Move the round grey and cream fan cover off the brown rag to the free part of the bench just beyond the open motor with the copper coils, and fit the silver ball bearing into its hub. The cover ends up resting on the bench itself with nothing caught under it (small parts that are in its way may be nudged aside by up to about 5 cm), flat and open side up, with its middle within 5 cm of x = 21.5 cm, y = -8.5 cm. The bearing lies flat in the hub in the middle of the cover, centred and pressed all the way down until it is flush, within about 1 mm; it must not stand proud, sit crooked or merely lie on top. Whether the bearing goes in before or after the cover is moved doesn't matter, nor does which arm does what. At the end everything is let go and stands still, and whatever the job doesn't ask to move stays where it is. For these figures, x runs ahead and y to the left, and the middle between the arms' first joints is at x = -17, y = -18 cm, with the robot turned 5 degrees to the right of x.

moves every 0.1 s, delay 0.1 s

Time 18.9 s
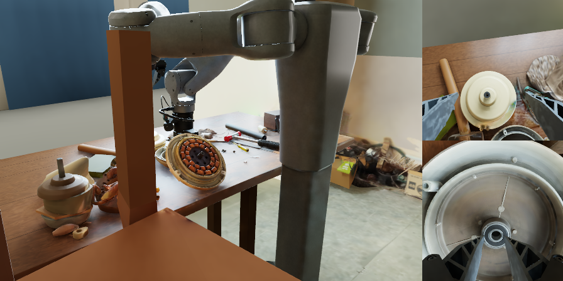C517 R478594517500600499440500580026e541485536 L439541543472584546585500553083e460497436

R499458512494500509539
R500463513495501508540
R500471510496501505524
R500485504498501503511e507485503
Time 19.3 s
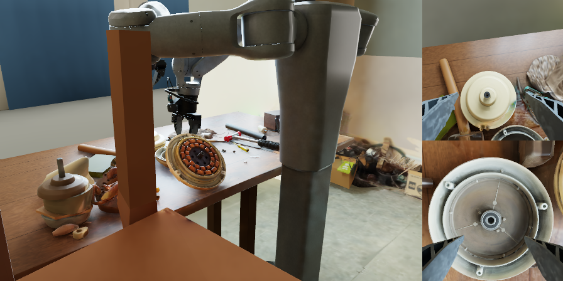C517 R478582520491599493440500580077e547477543 L439541543472584546585500553083e460497436

R499494502e502491498
R500499502
hold
hold
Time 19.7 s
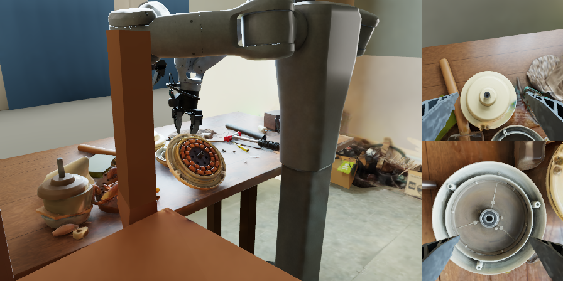C517 R478580521489599491440500580082e548473544 L439541543472584546585500553083e460497436

hold
hold
hold
hold
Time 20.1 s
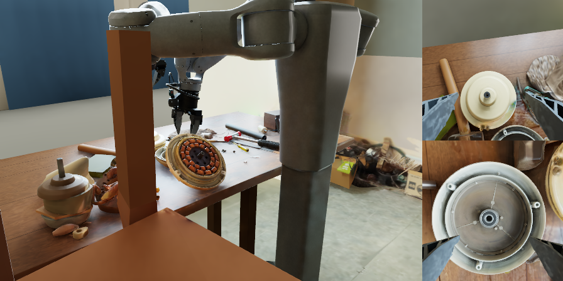C517 R478580521489599492440500580082e548473544 L439541543472584546585500553083e460497436

hold
hold
hold
hold
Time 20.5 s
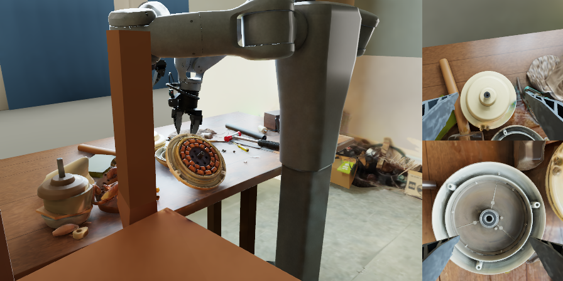C517 R478580521489599492440500580082e548473544 L439541543472584546585500553083e460497436

hold
hold
hold
hold
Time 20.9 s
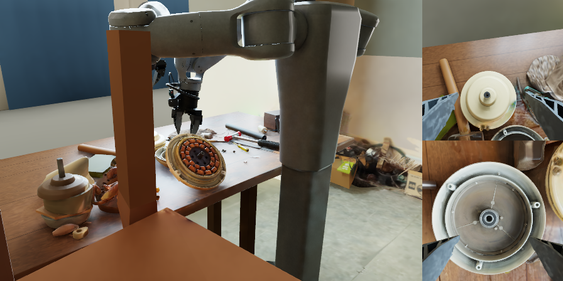C517 R478580521489599492440500580082e548473544 L439541543472584546585500553083e460497436

done
